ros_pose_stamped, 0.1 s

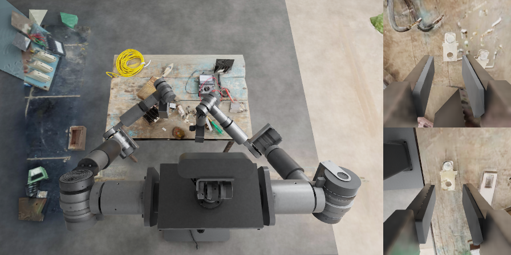R 363 -3 26, 0 -1 -100, 100 -7 0, 22. L 496 181 28, 0 -1 -100, -100 4 0, 22. Camera -43 55 1203, 35 -1 -94, 0 -100 1
right_pose: {position: {x: 0.3634, y: -0.0029, z: 0.0257}, orientation: {x: 0.732, y: 0.681, z: -0.003, w: 0.001}}
right_gripper: {position: 0.0219}
left_pose: {position: {x: 0.4955, y: 0.1812, z: 0.0278}, orientation: {x: 0.693, y: -0.721, z: 0.004, w: 0.004}}
left_gripper: {position: 0.0221}

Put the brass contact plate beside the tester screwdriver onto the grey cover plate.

right_pose: {position: {x: 0.3630, y: -0.0033, z: 0.0227}, orientation: {x: 0.738, y: 0.675, z: -0.002, w: 0.002}}
right_gripper: {position: 0.0207}
left_gripper: {position: 0.0219}
